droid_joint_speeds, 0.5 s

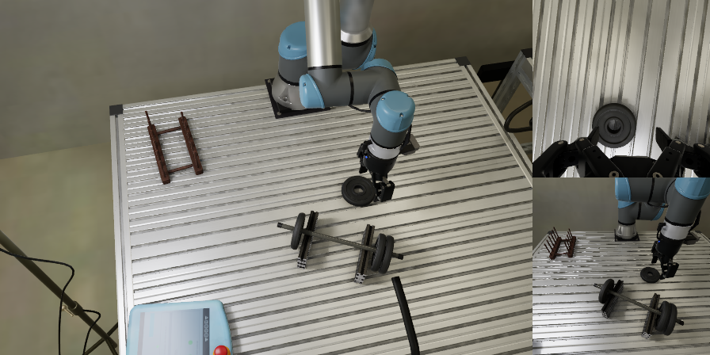R joints 84 -89 132 -133 -90 78, 407 88 63, -1 -1 -100, 100 8 -1, 88. Camera 997 -316 1126, -53 12 -84, 22 98 0

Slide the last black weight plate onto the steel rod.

[0.00, 0.00, 0.00, 0.01, 0.00, 0.00, 0.00]
